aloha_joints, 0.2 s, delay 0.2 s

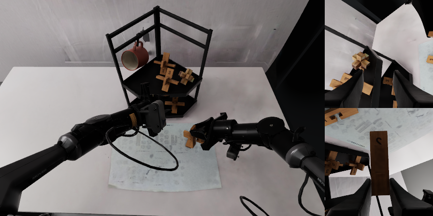R joints 10 83 -45 64 49 99, 295 -100 173, 29 73 -62, -81 53 24, 24. L joints -33 88 -52 61 -20 -6, 352 0 242, 60 -71 -36, -63 -14 -76, 40. Camera 10 2 715, 57 2 -82, 2 -100 -1
[-0.569, 1.530, -0.904, 1.057, -0.342, -0.099, 0.40, 0.172, 1.441, -0.785, 1.117, 0.856, 1.729, 0.24]

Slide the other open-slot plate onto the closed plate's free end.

[-0.778, 1.714, -1.247, 0.682, 0.203, -0.453, 0.40, 0.134, 1.320, -0.737, 0.626, 0.520, 1.559, 0.12]
